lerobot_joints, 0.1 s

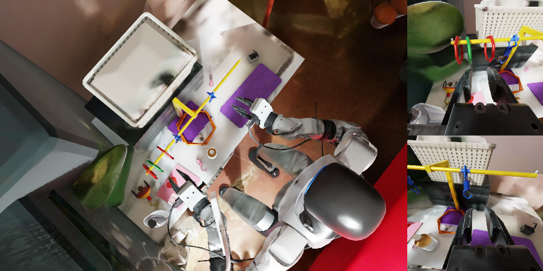R joints -4 -26 22 -39 32 33 -32, 313 -106 183, 96 12 -24, 13 -99 2, 20. L joints -3 76 -22 -37 -69 4 34, 317 179 203, 95 -14 -29, -14 -99 0, 24. Camera 246 141 1170, 8 -11 -99, -78 -63 0
{"right_j1.pos": -3.6, "right_j2.pos": -26.2, "right_j3.pos": 22.2, "right_j4.pos": -38.5, "right_j5.pos": 31.5, "right_j6.pos": 32.6, "right_j7.pos": -32.0, "right_grip.pos": 25, "left_j1.pos": -3.1, "left_j2.pos": 76.3, "left_j3.pos": -21.5, "left_j4.pos": -37.0, "left_j5.pos": -69.3, "left_j6.pos": 3.7, "left_j7.pos": 34.3, "left_grip.pos": 30}

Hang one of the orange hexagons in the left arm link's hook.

{"right_j1.pos": 1.9, "right_j2.pos": -32.6, "right_j3.pos": 15.8, "right_j4.pos": -37.1, "right_j5.pos": 34.8, "right_j6.pos": 26.6, "right_j7.pos": -21.7, "right_grip.pos": 24, "left_j1.pos": -10.9, "left_j2.pos": 69.9, "left_j3.pos": -28.5, "left_j4.pos": -39.4, "left_j5.pos": -68.9, "left_j6.pos": 12.2, "left_j7.pos": 40.9, "left_grip.pos": 30}
